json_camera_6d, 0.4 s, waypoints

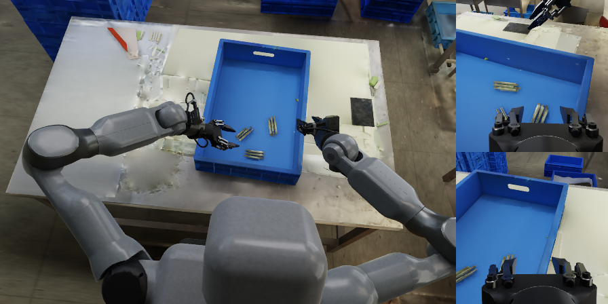R 282 -120 1246, -13 -38 91, 99 -14 8, 58. L 26 -48 1221, 71 15 69, 20 89 -41, 60. Camera 1282, 1 -42 -91
{"right": {"position": [0.282, -0.120, 1.246], "rotation": [-0.100, -0.913, -0.397, 0.986, -0.144, 0.084], "gripper": 0.058}, "left": {"position": [0.026, -0.048, 1.221], "rotation": [0.672, -0.428, -0.604, 0.203, 0.891, -0.405], "gripper": 0.060}}

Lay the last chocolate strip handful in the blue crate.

{"right": {"position": [0.282, -0.120, 1.246], "rotation": [-0.098, -0.913, -0.396, 0.986, -0.143, 0.084], "gripper": 0.058}, "left": {"position": [0.012, -0.046, 1.207], "rotation": [0.669, -0.431, -0.606, 0.206, 0.890, -0.406], "gripper": 0.060}}
